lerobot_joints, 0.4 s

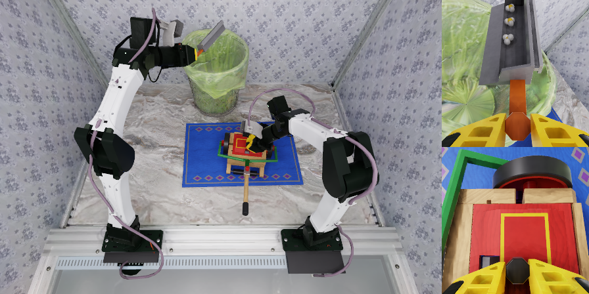R joints 16 103 69 -38 -35 -61, 339 -110 95, 9 61 -79, 99 -13 0, 17. L joints -12 120 131 -41 35 -13, 536 96 352, 58 -70 -42, -52 -71 47, 17. Camera -112 -2 853, 50 0 -87, 0 -100 -1
{"right_j1.pos": 15.6, "right_j2.pos": 103.0, "right_j3.pos": 68.7, "right_j4.pos": -38.1, "right_j5.pos": -34.6, "right_j6.pos": -60.9, "right_grip.pos": 18, "left_j1.pos": -11.9, "left_j2.pos": 120.2, "left_j3.pos": 131.1, "left_j4.pos": -41.1, "left_j5.pos": 34.8, "left_j6.pos": -13.2, "left_grip.pos": 18}

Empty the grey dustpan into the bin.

{"right_j1.pos": 15.6, "right_j2.pos": 103.0, "right_j3.pos": 68.7, "right_j4.pos": -38.1, "right_j5.pos": -34.6, "right_j6.pos": -60.9, "right_grip.pos": 0, "left_j1.pos": -9.3, "left_j2.pos": 124.0, "left_j3.pos": 134.4, "left_j4.pos": -40.2, "left_j5.pos": 46.1, "left_j6.pos": -34.8, "left_grip.pos": 0}
